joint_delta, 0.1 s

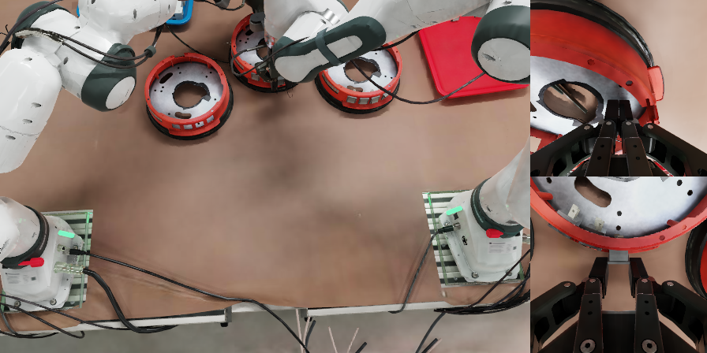R joints 49 23 1 -119 -2 142 41, 377 -71 66, 1 1 -100, 18 -98 -1, 24. L joints -46 61 9 -59 -38 126 -92, 568 -73 48, -11 -39 -92, 94 -33 3, 0. Camera -249 8 1085, 34 -2 -94, -7 -100 0

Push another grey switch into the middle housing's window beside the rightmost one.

R499503501506499494495476 L502512495486496510515499
